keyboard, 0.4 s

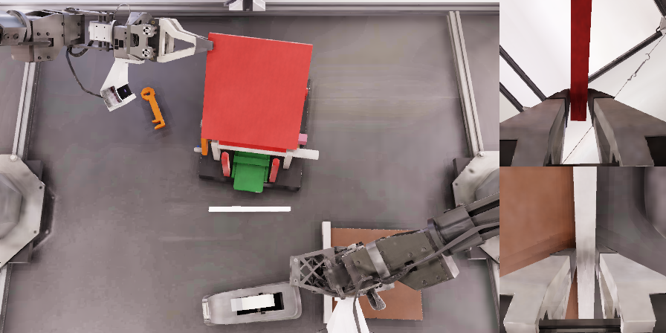R 140 755 52, 0 100 2, -100 0 3, 12. L -59 597 377, 99 1 -13, 7 80 59, 12. Camera 798, 1 96 30, 100 -1 0

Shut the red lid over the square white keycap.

R> x12 L> d3 f36 w20 k15 j2 x2
